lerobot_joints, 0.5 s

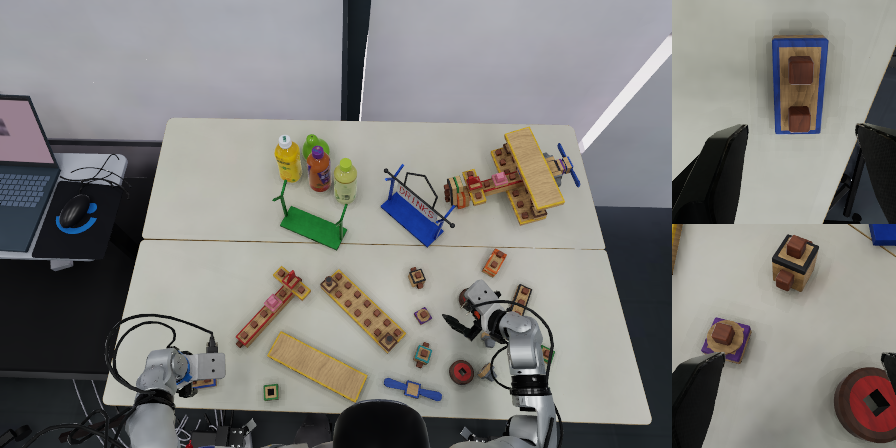R joints -26 -47 2 6 16 36 55, 326 -205 78, 54 53 -65, 70 -71 -1, 81. L joints 45 107 15 9 -21 -10 -52, 162 369 62, 1 0 -100, -99 -15 -1, 52. Camera 41 49 1048, 44 2 -90, 2 -100 -2
{"right_j1.pos": -26.2, "right_j2.pos": -47.0, "right_j3.pos": 2.1, "right_j4.pos": 5.7, "right_j5.pos": 15.7, "right_j6.pos": 36.3, "right_j7.pos": 55.5, "right_grip.pos": 100, "left_j1.pos": 45.3, "left_j2.pos": 107.0, "left_j3.pos": 15.4, "left_j4.pos": 9.4, "left_j5.pos": -21.0, "left_j6.pos": -9.9, "left_j7.pos": -52.0, "left_grip.pos": 64}

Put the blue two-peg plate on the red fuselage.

{"right_j1.pos": -26.2, "right_j2.pos": -47.0, "right_j3.pos": 2.1, "right_j4.pos": 5.7, "right_j5.pos": 15.7, "right_j6.pos": 36.3, "right_j7.pos": 55.5, "right_grip.pos": 99, "left_j1.pos": 63.4, "left_j2.pos": 120.4, "left_j3.pos": 13.5, "left_j4.pos": 16.1, "left_j5.pos": -34.5, "left_j6.pos": -18.4, "left_j7.pos": -38.0, "left_grip.pos": 65}
